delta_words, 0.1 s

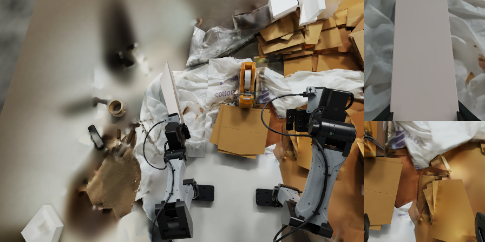R 238 790 244, 3 88 46, 100 0 -7, 98. L -255 1005 308, -19 67 72, 97 1 24, 42. Camera 1122, -22 93 30, 97 23 0

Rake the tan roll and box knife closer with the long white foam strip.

R right 0 tipaway 0 L right 2 down 13 tipnear 1 tipright 1 close 42
